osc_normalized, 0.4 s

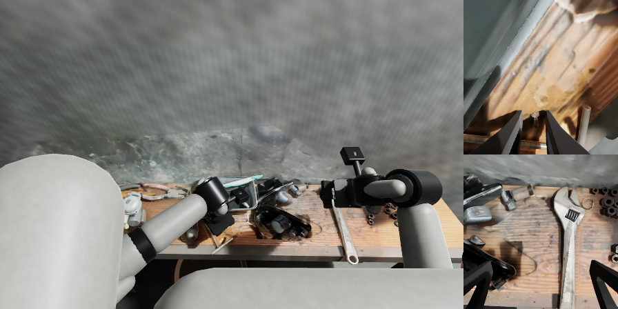R 418 -222 156, 53 3 -85, 3 -100 -1, 89. L 397 101 15, 8 -12 -99, -80 -60 1, 21. Base. Camera 64 60 671, 70 1 -71, 0 -100 -1

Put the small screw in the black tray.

[0.000, 0.000, 0.000, 0.000, 0.000, 0.000, -0.98, 0.000, 0.007, -0.019, 0.014, -0.010, 0.005, 0.51, 0.000, 0.000, 0.000]
